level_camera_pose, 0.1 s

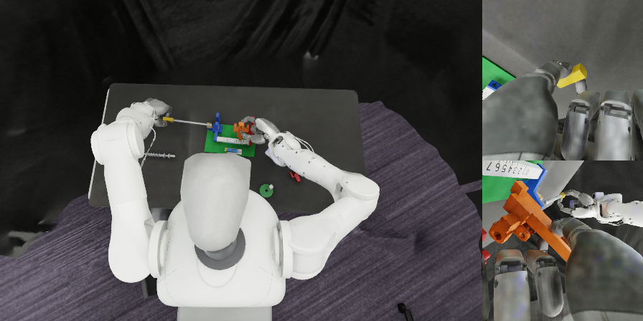R 16 1117 482, -86 50 8, -11 -3 -99, 13, tips -35 -88 193, -34 -107 192, -17 -77 100, 3 -78 93, 23 -84 83. L -311 1175 553, 0 100 -1, 9 1 100, 15, tips -42 83 194, -41 106 195, -20 75 101, 1 77 96, 18 80 85. Camera 1240, 1 95 30, 100 -1 0
R504779371414550508489497401013t500500500i500500500m500500500r500500500l500500500 L422794388500600499509501600015t500500500i500500500m500500500r500500500l500500500

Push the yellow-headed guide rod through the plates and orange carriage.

R504779371414550508489497401000 L422794389499600499510501599000
